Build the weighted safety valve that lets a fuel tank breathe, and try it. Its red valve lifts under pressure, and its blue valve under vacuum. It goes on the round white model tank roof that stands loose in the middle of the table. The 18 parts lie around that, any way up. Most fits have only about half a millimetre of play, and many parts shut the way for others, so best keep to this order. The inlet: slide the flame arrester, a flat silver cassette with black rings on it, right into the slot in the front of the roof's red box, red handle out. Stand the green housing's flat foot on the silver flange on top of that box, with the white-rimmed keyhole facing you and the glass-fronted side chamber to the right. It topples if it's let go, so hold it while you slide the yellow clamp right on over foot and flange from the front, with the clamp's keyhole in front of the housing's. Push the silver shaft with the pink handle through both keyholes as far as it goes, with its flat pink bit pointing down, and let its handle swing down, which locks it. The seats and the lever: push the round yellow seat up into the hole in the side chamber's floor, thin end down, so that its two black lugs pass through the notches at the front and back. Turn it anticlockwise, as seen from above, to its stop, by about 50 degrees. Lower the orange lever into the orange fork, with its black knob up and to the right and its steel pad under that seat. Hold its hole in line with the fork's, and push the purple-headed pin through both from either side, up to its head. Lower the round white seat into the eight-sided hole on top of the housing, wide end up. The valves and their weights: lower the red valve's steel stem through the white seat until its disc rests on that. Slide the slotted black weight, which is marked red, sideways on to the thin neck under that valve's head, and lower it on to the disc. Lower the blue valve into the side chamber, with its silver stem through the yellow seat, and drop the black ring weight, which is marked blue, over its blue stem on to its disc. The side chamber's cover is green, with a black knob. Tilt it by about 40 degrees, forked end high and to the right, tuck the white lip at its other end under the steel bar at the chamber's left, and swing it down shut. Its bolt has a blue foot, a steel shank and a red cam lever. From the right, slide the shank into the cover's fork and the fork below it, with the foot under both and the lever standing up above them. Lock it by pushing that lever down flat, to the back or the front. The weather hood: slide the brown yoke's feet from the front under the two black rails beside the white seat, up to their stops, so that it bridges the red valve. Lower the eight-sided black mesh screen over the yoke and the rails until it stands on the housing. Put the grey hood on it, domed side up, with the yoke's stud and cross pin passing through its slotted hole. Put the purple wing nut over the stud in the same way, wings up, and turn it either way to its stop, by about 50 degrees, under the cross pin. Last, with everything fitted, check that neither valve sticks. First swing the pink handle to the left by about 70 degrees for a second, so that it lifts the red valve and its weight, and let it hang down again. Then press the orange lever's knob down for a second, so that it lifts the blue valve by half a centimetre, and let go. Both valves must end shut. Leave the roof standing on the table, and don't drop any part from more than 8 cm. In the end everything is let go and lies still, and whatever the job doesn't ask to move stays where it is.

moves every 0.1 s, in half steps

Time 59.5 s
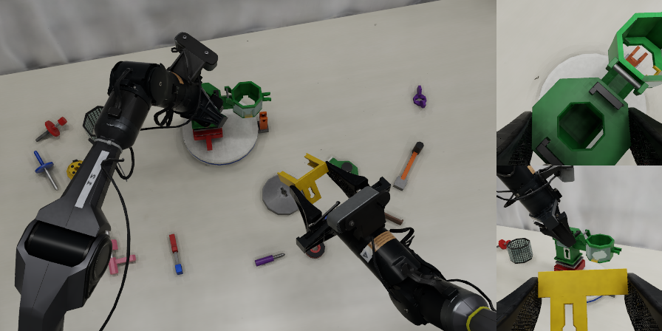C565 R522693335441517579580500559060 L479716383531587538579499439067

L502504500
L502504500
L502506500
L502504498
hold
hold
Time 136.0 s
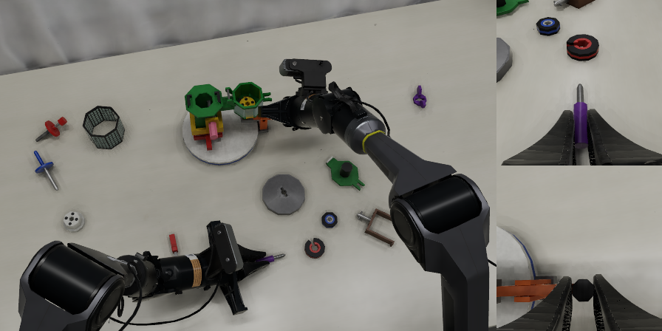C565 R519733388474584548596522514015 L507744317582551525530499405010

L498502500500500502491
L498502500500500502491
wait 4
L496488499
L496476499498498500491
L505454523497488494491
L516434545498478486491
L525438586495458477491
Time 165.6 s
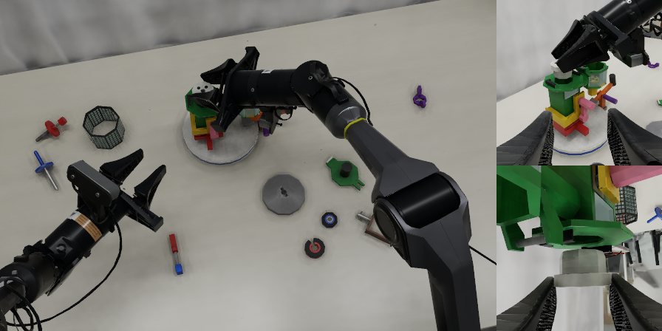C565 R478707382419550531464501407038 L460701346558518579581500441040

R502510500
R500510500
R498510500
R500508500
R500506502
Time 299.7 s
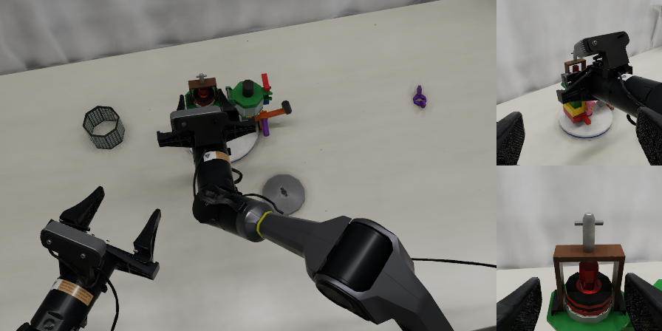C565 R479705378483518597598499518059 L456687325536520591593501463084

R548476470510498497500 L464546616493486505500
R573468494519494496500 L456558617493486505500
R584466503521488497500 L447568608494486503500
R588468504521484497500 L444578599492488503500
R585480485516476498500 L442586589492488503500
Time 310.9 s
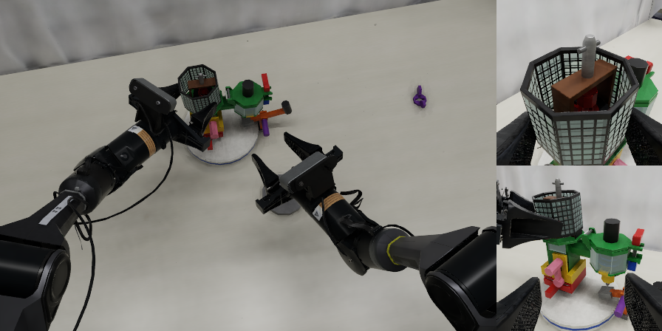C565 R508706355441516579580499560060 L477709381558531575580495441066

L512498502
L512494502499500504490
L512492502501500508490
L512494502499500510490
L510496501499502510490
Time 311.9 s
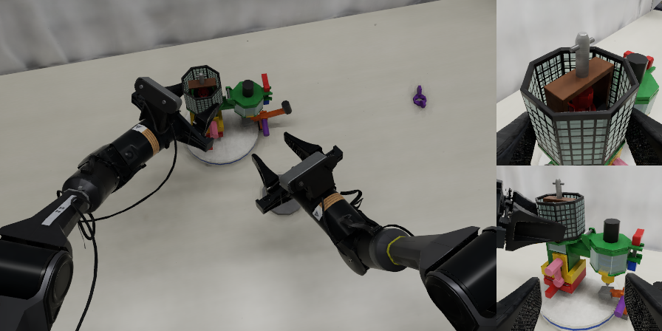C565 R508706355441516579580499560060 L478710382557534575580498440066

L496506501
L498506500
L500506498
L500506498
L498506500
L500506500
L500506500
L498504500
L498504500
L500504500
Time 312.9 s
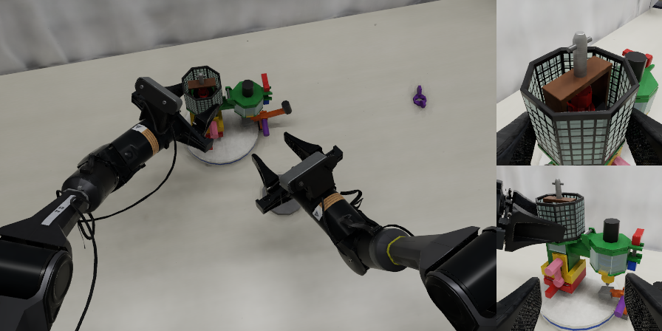C565 R508706355441516579580499560060 L478710382557535575580499440066

hold
hold
hold
L500502500498498502533
L500502500500498502533
L498502500500498500526
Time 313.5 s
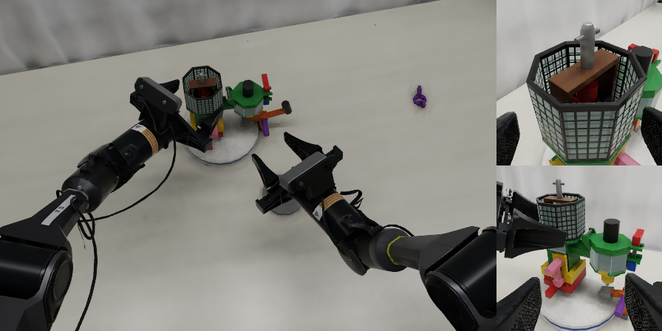C565 R508706355441516579580499560060 L477711382555537575581500441094

L502496500502500498507
L502494498
L502496498
L502496498
L504496499
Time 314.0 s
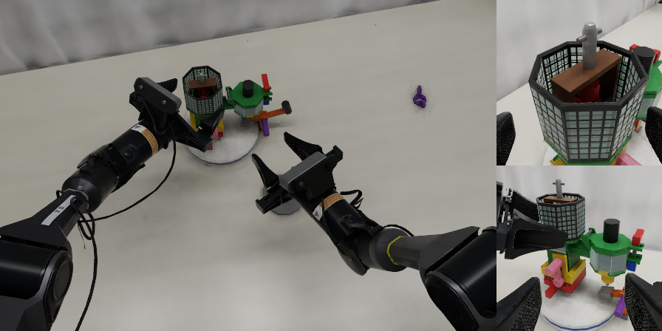C565 R508706355441516579580499560060 L477711382555536575581500441098

L502496498
R514484500499496504500 L494490487
R528470500501492506500 L485482474502504500500
R550450491503486508500 L480456467508504499500
R563442480503480506500 L476432467514504498500
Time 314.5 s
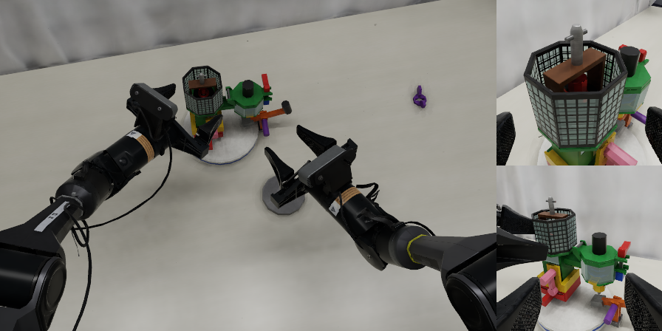C565 R515700355438511578578501562060 L476708378557535575580499440098

R572450463502476500500 L490400483520504499500
R573462449499474496500 L506378497527506498500
R562482446495478491500 L518364498531508498500
R551498448491482489500 L525356497531508498500
R536506460493488489500 L556380477524516503500
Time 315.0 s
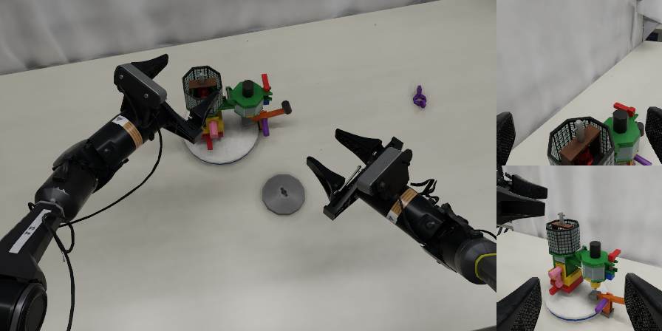C565 R529691347428512569569500572060 L477684376560520577578509438098

R524510471493492491500 L587408455515524508500
R512510483495494493500 L609474436502528516500
R505508491497498496500 L617524429491528523500
R501506496 L604570429482526526500
R500504498 L590594431476524529500
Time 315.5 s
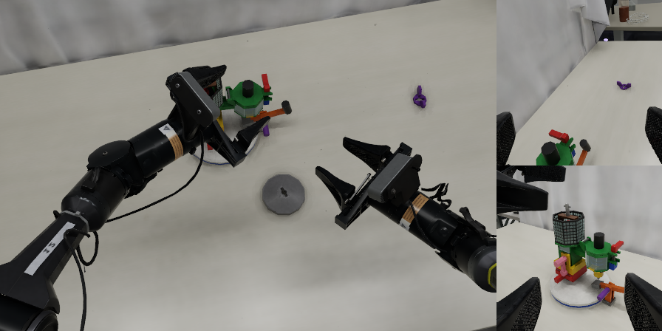C565 R531692344426515566567500574060 L500682363573527563561516422098

R500506500 L565620438472518529500
R500506500 L548642444470514530500
R500506500 L524658453468508528500
R500504500 L508664459466504526500
L493662459466502526500
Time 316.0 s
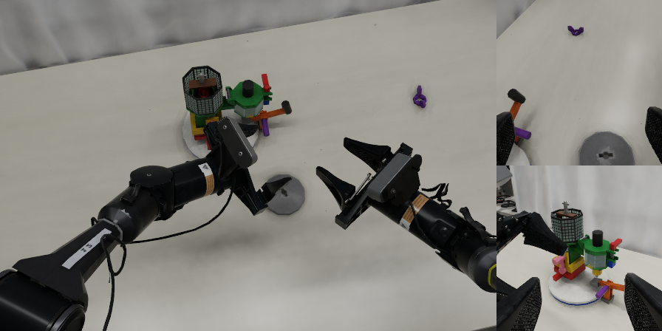C565 R532692344427516567567500574060 L509710351573551546550507413098

L487658458467502524500
L492634467475500521500
L497614477482500516500
L503580492490500511500
L508556503497498506500
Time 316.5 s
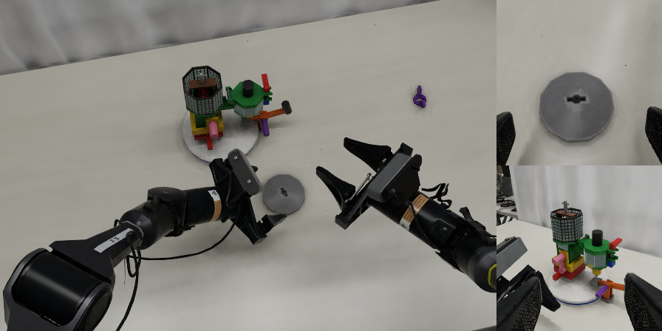C565 R532693344427516567567500574060 L509734344568564536548498412098

L505530507
L503514508
L499504508
L499504508
L499504508
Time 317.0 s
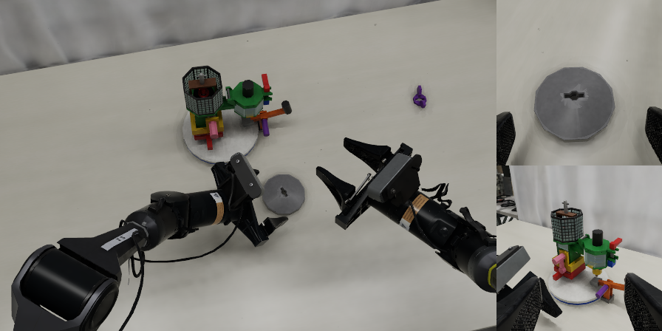C565 R532693344427516567567500574060 L509736344568564536548498412098

L497504508
L497504506
L499502504
hold
hold
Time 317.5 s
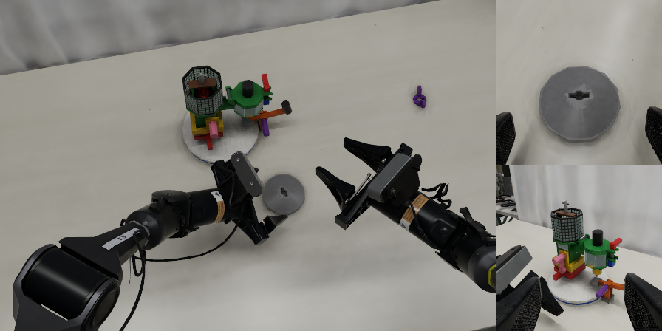C565 R532693344427516567567500574060 L509736345567565537549500413098

hold
hold
L511514506498500502500
L522526513
L528530516
L526530514
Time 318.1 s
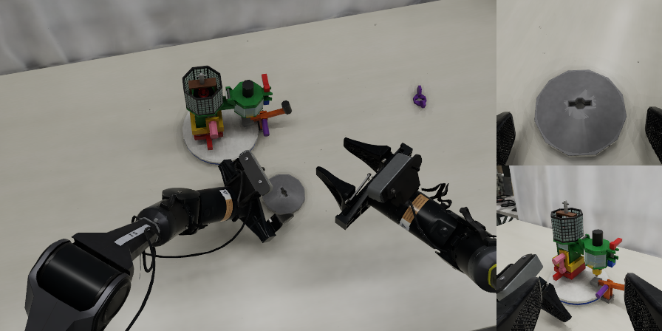C565 R532693344427516567567500574060 L513740347566566536548500412098

L526526514
L526524516
L520516513
L515510510
L507504505
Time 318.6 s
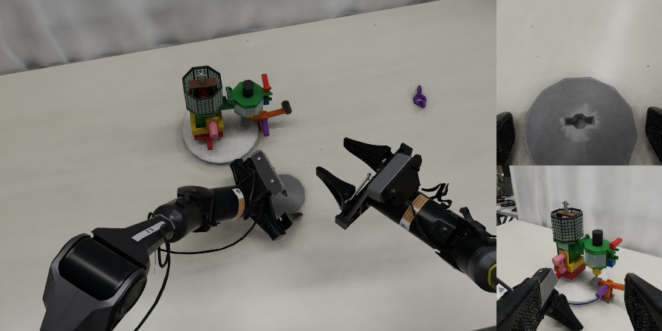C565 R532693344427516567567500574060 L517745349566566536548500412098

L504500503
hold
hold
hold
L500498502498498498460
L500498502498498498460
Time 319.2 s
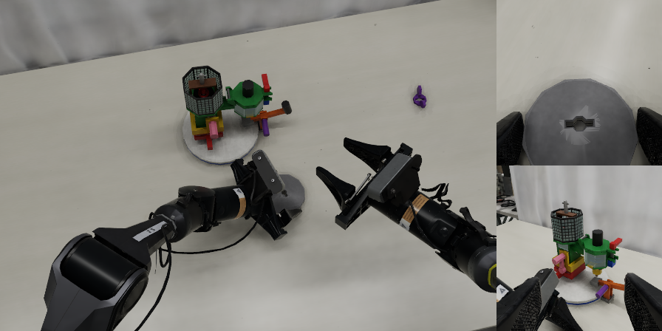C565 R532693344427516567567500574060 L517745350566566536548499412082

L500498502500500498460
L500500500500500500460
L500500500500500500460
L500500500500502500460
hold
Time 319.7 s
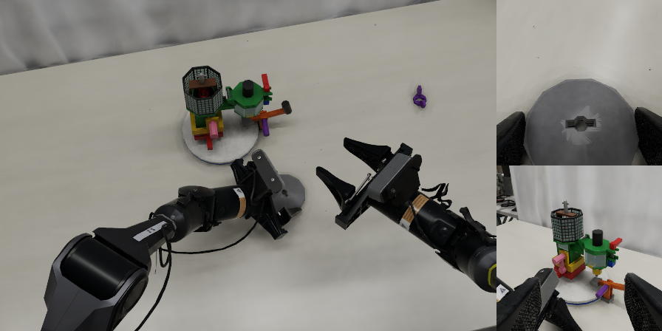C565 R532693344427516567567500574060 L517745350566566536549499413080

hold
hold
hold
L500486500
L498470502502500500490
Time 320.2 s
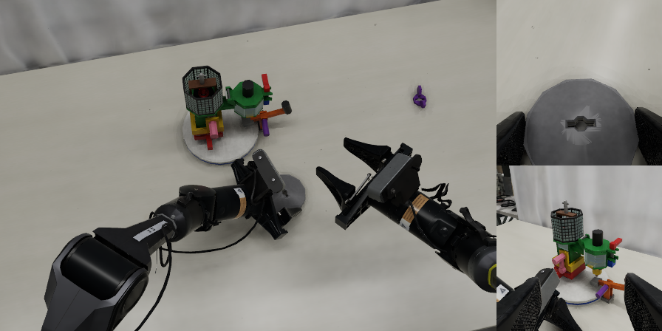C565 R532693344427516567567500574060 L517745350566566535548499412080

L497440492504496503490
L498408482506490503490
L489386507512470504490
L484380530516456502490
L463384552516442502490
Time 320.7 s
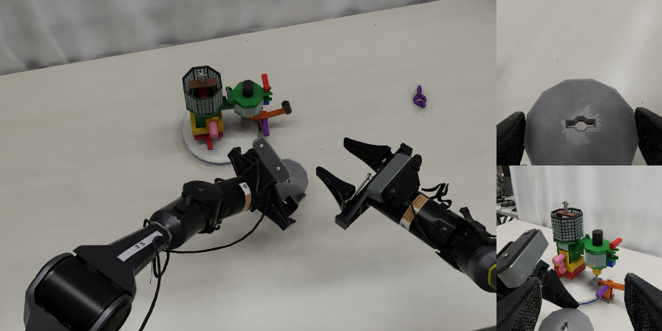C565 R532693344427516567567500574060 L516727351558565549561506421080

L447386562514434498490
L436384558513430496490
L431384549509428493490
L419384530503426490490
L407384516501422490490
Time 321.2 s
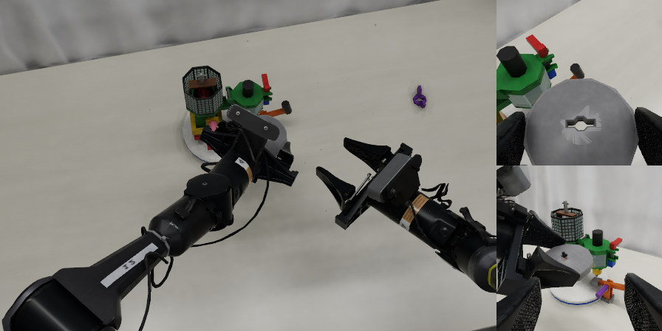C565 R532693344427516567567500574060 L504705362529559575591508458080

L394390494493418489490
L384396476486412484490
L391432485484422486490
L399468501481434489490
L435488516489462494490
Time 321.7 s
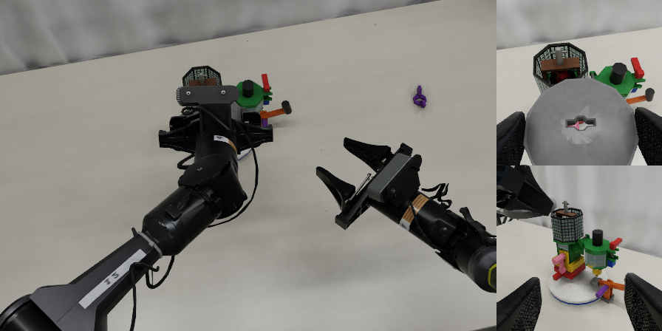C565 R532693344427516567567500574060 L484690361493564577600499509080

L460500525492480499490
L479504517496492501490
L489504509
L490500501
L490498499
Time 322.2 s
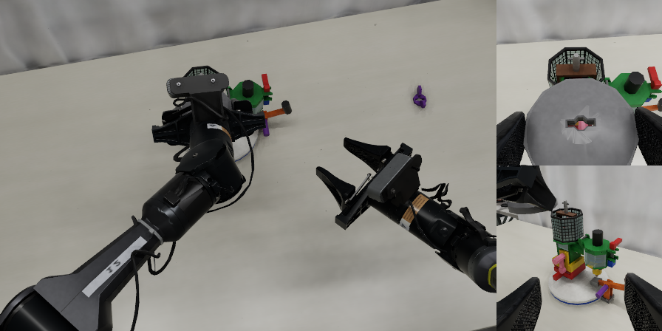C565 R532693344427516567567500574060 L482690364490565575599498515080

L490498499
L490498499
L492498501
L494498501
hold
hold
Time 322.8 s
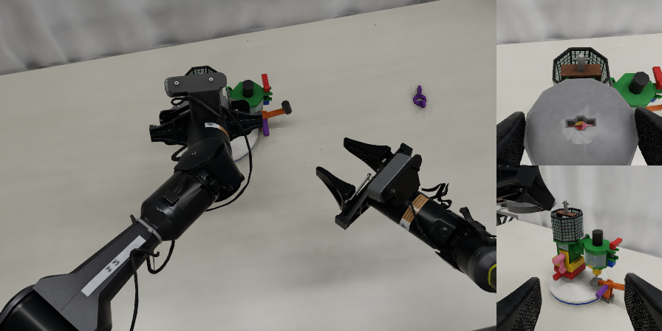C565 R532693344427516567567500574060 L480690364489566575599499515080

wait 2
L496500528
L492502557
L488506573500502502490
L489510569
L495510554
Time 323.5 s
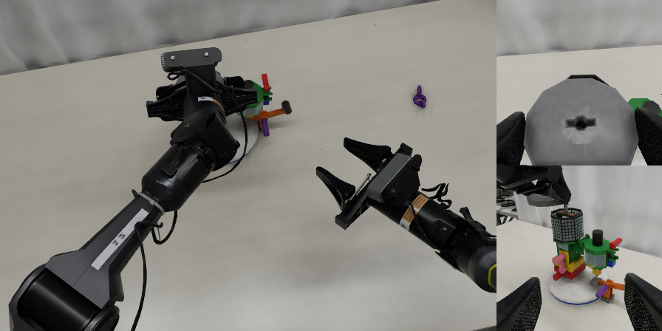C565 R532693344427516567567500574060 L478691375488566575599500516080

L499504540
L499500534
L501500522
L499500520498502500490
L500500518
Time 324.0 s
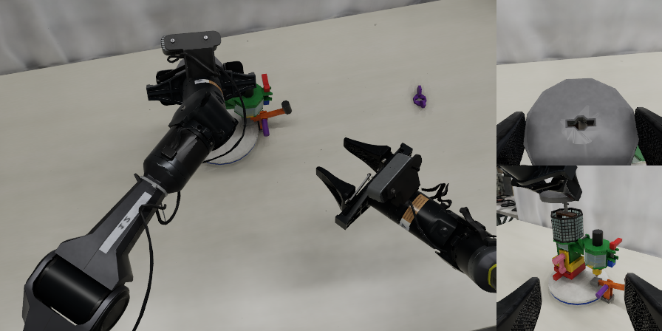C565 R532693344427516567567500574060 L478690382489566574599500515080

L499500520
L500502514
L501506508
L501508504
L502510502
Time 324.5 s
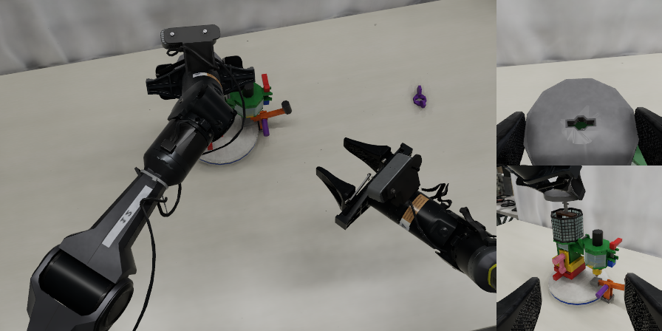C565 R532693344427516567567500574060 L478691384489566574599500514080

L502512502
L502516500
L504518503
L504512503
L503504504
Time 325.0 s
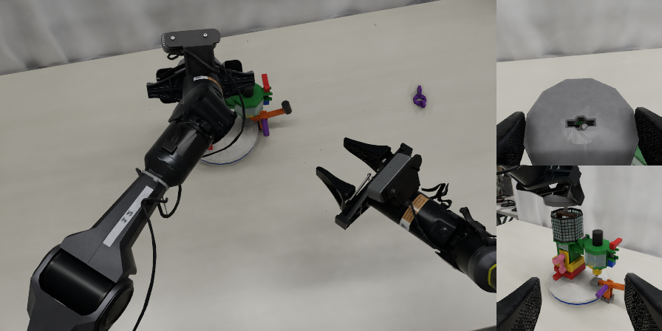C565 R532693344427516567567500574060 L478693383489568573599500515080

L503502504
L503500504
L503498504
L503498504
L503498504
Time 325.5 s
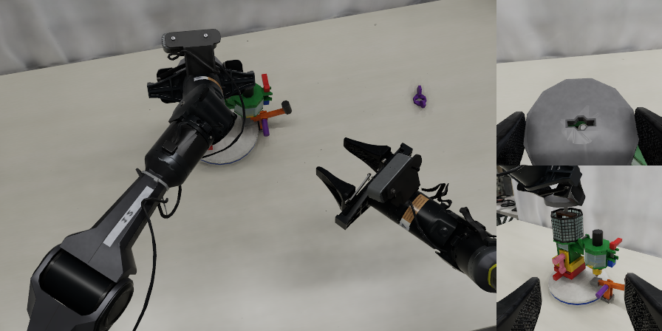C565 R532693344427516567567500574060 L478693384489567574599500514080

hold
hold
hold
hold
L504506497
L507510495498502502490
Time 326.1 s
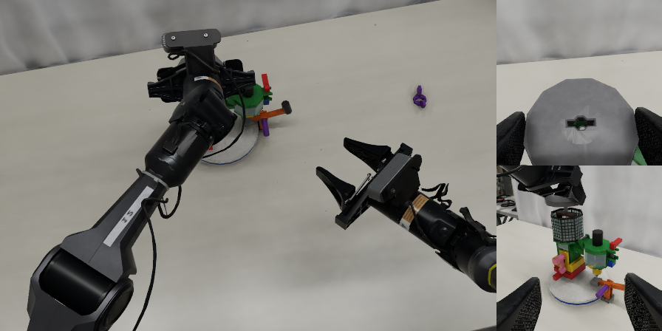C565 R532693344427516567567500574060 L478693384489567574599500514080

L509510495
L506506497
L506510499
L506514499
L506516499
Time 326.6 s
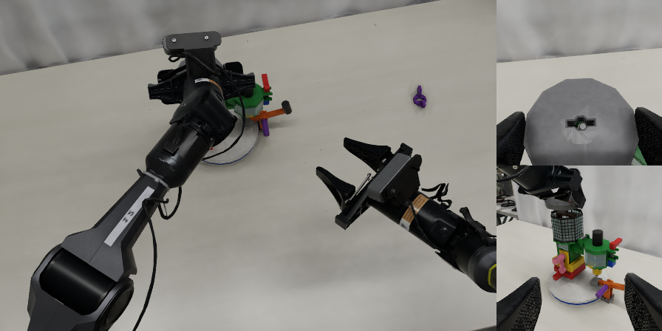C565 R532693344427516567567500574060 L478695384489567574599500514080

L504514499
L504514499
L504516499
L504518497
L504518499
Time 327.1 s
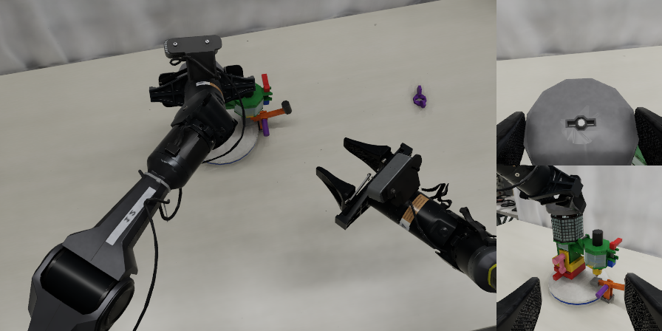C565 R532693344427516567567500574060 L478697384489567574599500514080

L504514499
L504514499
L504516499
L504514499
L502512498
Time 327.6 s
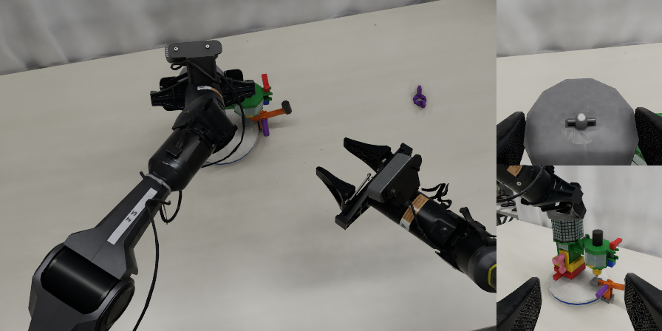C565 R532693344427516567567500574060 L478700384489567574599500514080

L502512498
L502510498
L503508496
L503508496
L503508496
L503508496
L505508495
L503508496
L501508496
L501506496
L501506496
L500506498
L500506498
L500506498
L500506498
L500506498
L500504498
L500504498
L500504498
L500504498
hold
hold
L500500500
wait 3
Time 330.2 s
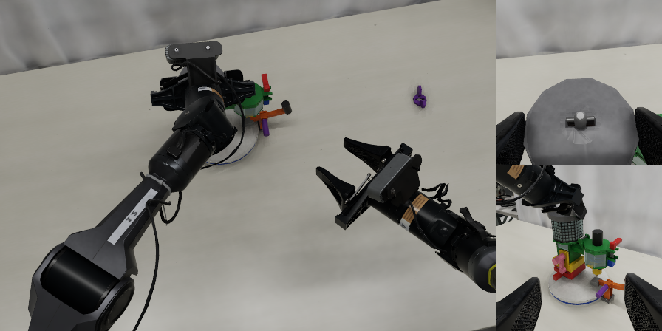C565 R532693344427516567567500574060 L478700384490566574599501513080

R500500500500500500463 L500500500500500500514
R500500500500498500463 L500500500500500500514
R500500500500500500477 L500500500500500500512
R498500500500500500495 L499488504
L499480506
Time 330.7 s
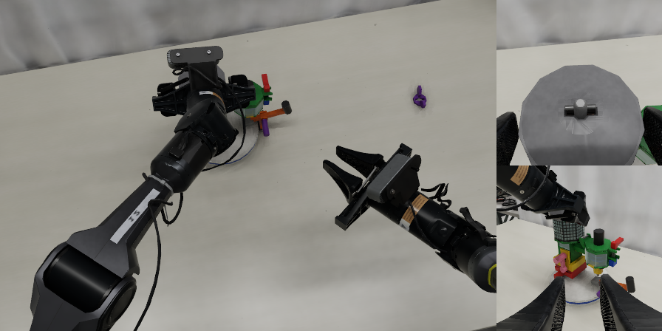C565 R531693344427516566567500574024 L478703383489568572599501514093

L499480506
L499480506
L499482506
L499484504
R515508524496508499500 L499476494
R528516546490514497500 L498472482
R549534573483522492500 L503464464502502500500
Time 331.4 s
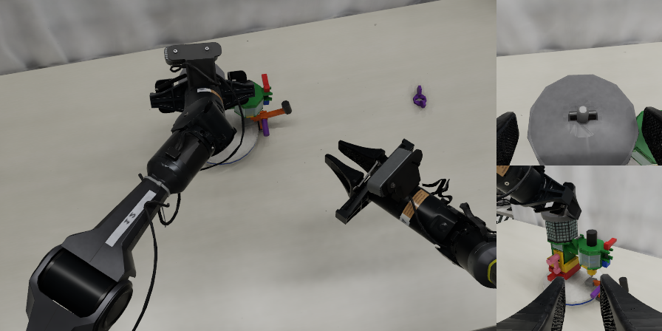C565 R533693348429518569570500572024 L478699382490567574599500514093

R568552592478530487500 L509462449500506500500
R586566598474534484500 L501478450506526503500
R594572597472536484500 L490492454509544505500
R601572590472538486500 L484510468516556504500
R606572583472538486500 L475520478520558503500
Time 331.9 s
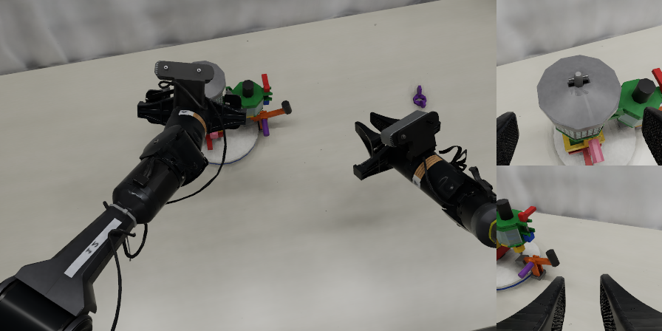C565 R550705367450536579585502553024 L477695373507562578599501490093

R611574575471538488500 L472522470524558499500
R616574570473538490500 L475522458527558496500
R619576562473538490500 L480518439528558490500
R620578556473538490500 L482512425530556486500
R623580547473538490500 L483510433530544484500
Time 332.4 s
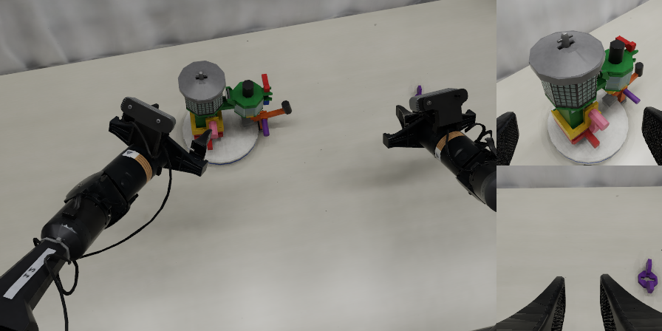C565 R573718382475553581596502528024 L471699362542547577587502451093

R624582541473538490500 L483508447525532481500
R599578531479530491500 L483510474518520484500
R573574526485522494500 L482512496512510487500
R539558521490512497500 L488510502505504493500
R518546519494504497500 L492516501
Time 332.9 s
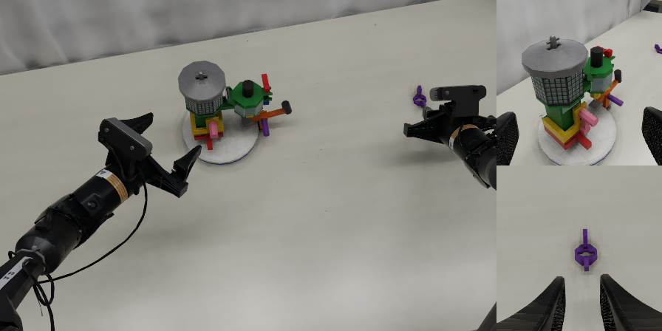C565 R589732388490563577599501511024 L469699358555534576581501441093

R507528511 L496518499
R503516504 L496518497
R502510500 L496518497
R502508500 L496518497
R502508500 L498514500
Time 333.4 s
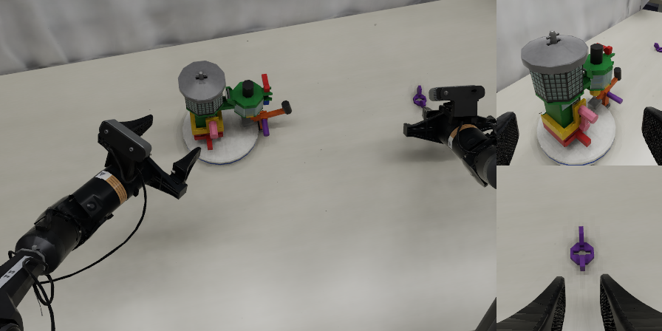C565 R589734389491563577599501511024 L469701357555535576581500441093

R502508500 L498508500
R502506500
hold
hold
hold
R498514512
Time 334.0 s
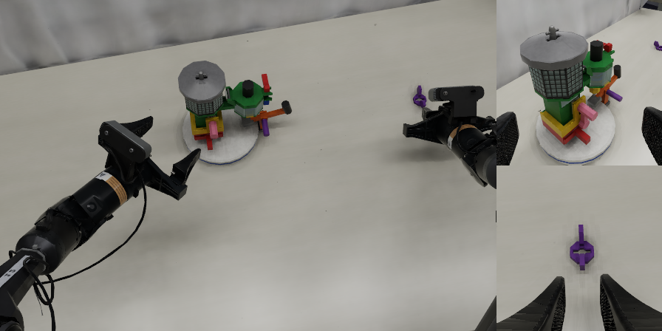C565 R589735389491564577599501511024 L469701357555535576581500441093

R497526522498502498500
R496532530
R496530532
R494526531
R494524531
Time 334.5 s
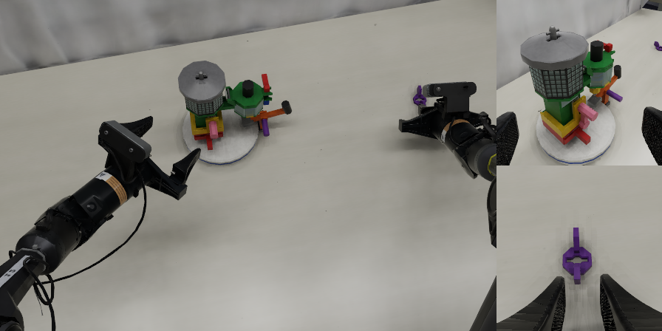C565 R590741395492564576599499510024 L469701357555535576581500441093

R495518524
R494510517502500502500
R495504509
R493500505
R494498503
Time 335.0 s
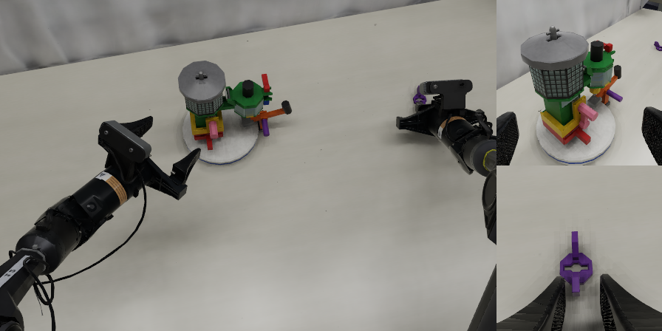C565 R590743398493564576599499510024 L469701357555535576581500441093

R494496503
R494496503
R494496503
R496498503
R496498501
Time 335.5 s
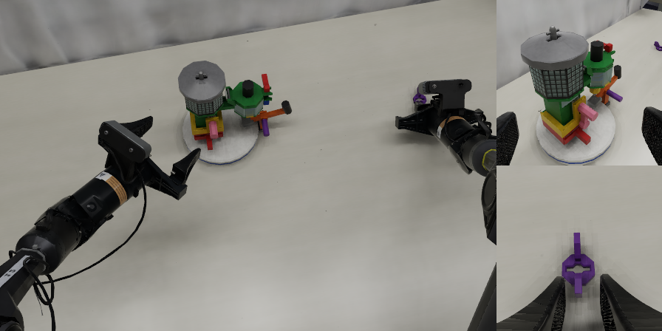C565 R589743398492564576599500510024 L469701357555535576581500441093

hold
hold
hold
hold
hold
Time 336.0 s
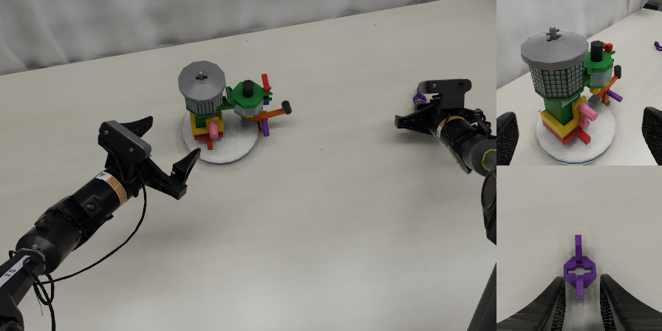C565 R589743398492564577599500510024 L469701357555535576581500441093

R500500500500500500476
R500500498500500500476
R500500498500500500490
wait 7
R504488499
R508474497
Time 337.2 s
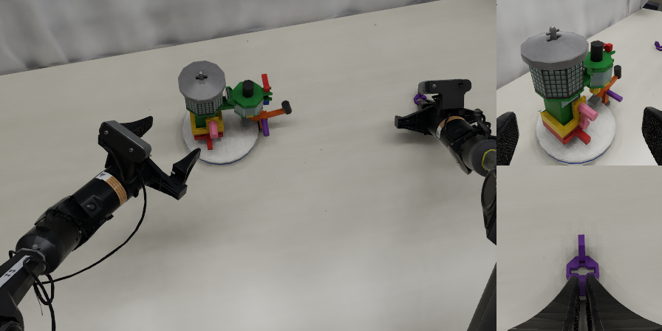C565 R588743398492564577599500511004 L469701357555535576581500441093

R488450511500500498497
R471430524501500494497
R441424547503502490497
R411422563504502486497
R393424562506502487497
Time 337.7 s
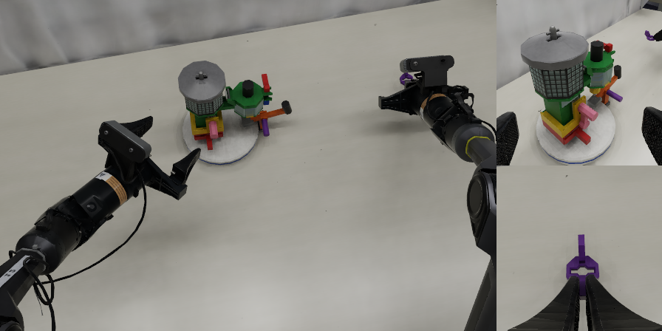C565 R577732405493563577599495513004 L469701357555535576581500441093

R388422554506504489497
R388426539505506491497
R389428531503506492497
R386430519503506494497
R384432511503504494497
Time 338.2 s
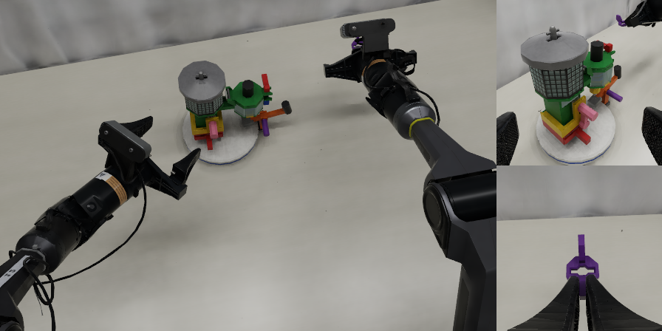C565 R550716413496560580599490513004 L469701357555535576581500441093

R381438496
R381442486500506500497
R382444474499506504497
R383444468497506506497
R390446461497506506497
